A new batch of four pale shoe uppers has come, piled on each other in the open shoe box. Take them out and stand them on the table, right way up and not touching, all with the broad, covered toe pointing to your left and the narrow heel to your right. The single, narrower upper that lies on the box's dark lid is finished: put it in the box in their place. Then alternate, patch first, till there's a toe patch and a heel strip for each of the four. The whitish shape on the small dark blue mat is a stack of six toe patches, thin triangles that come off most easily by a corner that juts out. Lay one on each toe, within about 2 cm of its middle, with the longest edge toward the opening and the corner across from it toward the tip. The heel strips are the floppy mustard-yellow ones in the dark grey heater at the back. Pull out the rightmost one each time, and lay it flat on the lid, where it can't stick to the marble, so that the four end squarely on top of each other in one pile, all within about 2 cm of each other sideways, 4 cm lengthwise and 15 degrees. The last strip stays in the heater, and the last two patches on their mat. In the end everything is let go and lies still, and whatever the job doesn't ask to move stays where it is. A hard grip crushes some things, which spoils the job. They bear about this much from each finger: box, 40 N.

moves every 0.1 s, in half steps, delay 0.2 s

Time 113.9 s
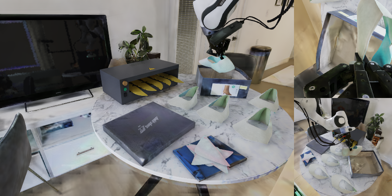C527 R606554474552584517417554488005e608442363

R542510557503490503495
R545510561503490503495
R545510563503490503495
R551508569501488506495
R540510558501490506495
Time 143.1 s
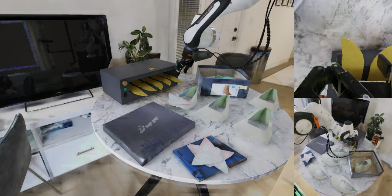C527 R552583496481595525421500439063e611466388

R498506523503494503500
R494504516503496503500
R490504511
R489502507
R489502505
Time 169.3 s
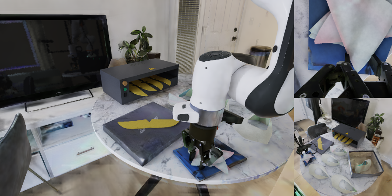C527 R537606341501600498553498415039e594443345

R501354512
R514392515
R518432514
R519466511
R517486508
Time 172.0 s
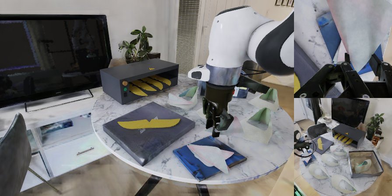C527 R555586357503600498501498400039e616428339

R555494554503560505490
R555494554503560505490
R555494554505560505490
R555496554505562505490
R555496554505562505490
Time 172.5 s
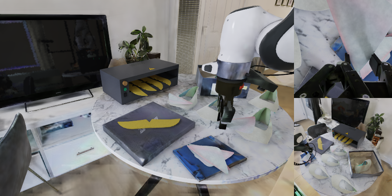C527 R565586365503600498470499405039e620426339

R555496554505562505490
R554496556505562505490
R554496556505562505490
R554496556503562505490
R556496556503562505490
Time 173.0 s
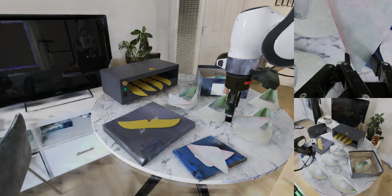C527 R576586375502600499438500422039e624425339

R556498556505560503490
R553508554505560503490
R551520553505560503490
R540538541505546503490
R529552532504532501490
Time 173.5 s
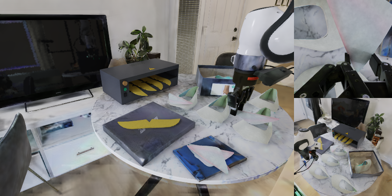C527 R587586384501600498414500449039e627426341

R516560523502518501490
R509560518502512500490
R502552516502508500490
R498544517
R492540517
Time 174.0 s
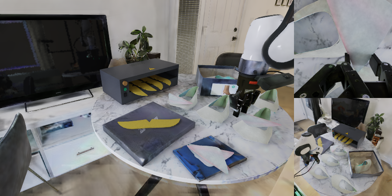C527 R592592386500600499408500461039e624428347

R489536515
R489536513
R491534513
R493532512
R493528514
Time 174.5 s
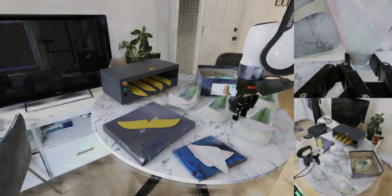C527 R592596387501600499408500462039e621431352

R493524514
R491520515
R491516513
R493516512
R493514512
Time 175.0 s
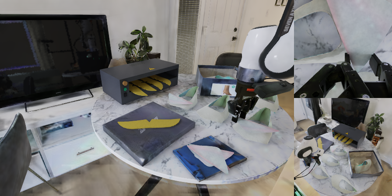C527 R592598387501600499408500462039e619432354

R493514512502502501515
R494514510502500501515
R495512505500500502515
R499508502500500500509
hold
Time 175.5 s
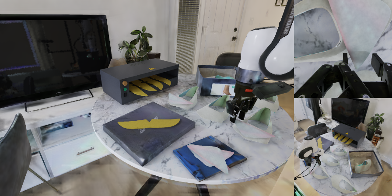C527 R591599388500600500407500462054e618433356

hold
R500496502
R500494500
R502496500
R502496500
R501496498
R501496498
R501496498
R501496498
R501496498
R501496498
R501496498
R501496498
R501496498
R503496497
R503498497
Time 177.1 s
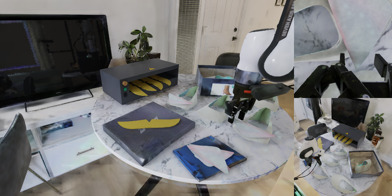C527 R591600389500600500407500462054e617434357

hold
hold
hold
hold
hold
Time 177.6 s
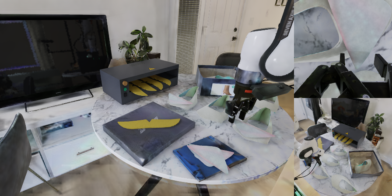C527 R591600388500600500407500462054e620432354

R500472502
R500442502
R489398515502498501500
R482362525507496504500
R472370544510494506500
R465394555510494506500
R460424562508492506500
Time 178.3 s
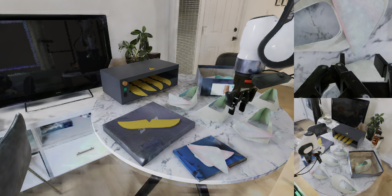C527 R589586393500600502408501462054e626427346

R465458548503494505500
R457484559503494503500
R449500567503494503500
R440510581503494503500
R448518571500494502500
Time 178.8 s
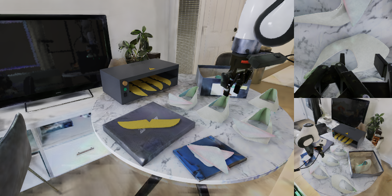C527 R584573404497600508409500459054e631424338

R445526576500492502500
R444530580502490501500
R439532590504490501500
R446530578502492501500
R443532583503492503505
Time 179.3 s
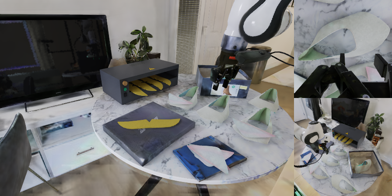C527 R576573416495599511410500457054e627427345

R442534587505492503505
R438534595505490503500
R444534580505492503500
R445536582505492503500
R443536585505492503500
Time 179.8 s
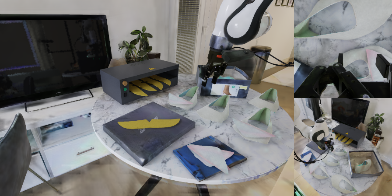C527 R568574430493599514411500454059e623431354

R438534595507490504500
R444534580505490503500
R443536583505490503500
R441538585505490503500
R435538593505490503500
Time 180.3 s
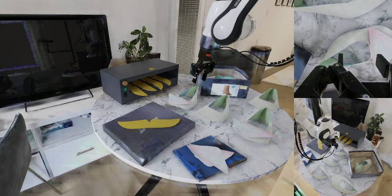C527 R561575443490598518412500452059e618436362

R443538577505492503500
R442540579505492503500
R440542580505492503500
R434540589505490503500
R443540575502490501500
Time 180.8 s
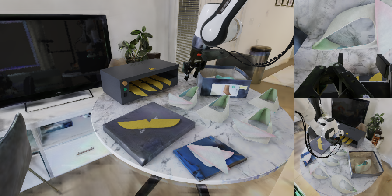C527 R554576456487597522414500450059e615443369

R439542578502490501500
R436542579503490503500
R429542586505490505500
R436542570503492503500
R437546570503492503500
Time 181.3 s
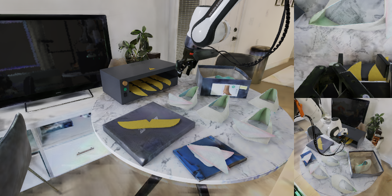C527 R547576470485596525415501447059e611450375

R438546565501492504500
R440544563501490504500
R442544556501492504500
R446542547501492504500
R454542530501492504500
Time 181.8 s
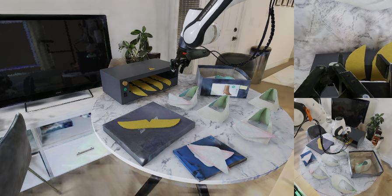C527 R541577481484595527416501445059e609457380

R458542523499492504505
R461540518499494502505
R463538518499494502500
R463538516499494502500
R462538514499494502500
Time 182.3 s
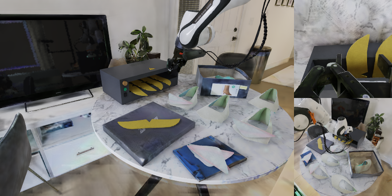C527 R538578487482594528417501444064e608462384

R464540513499494502500
R466540511499494502500
R469540506499494502500
R471540499499494502500
R474540494497494503500
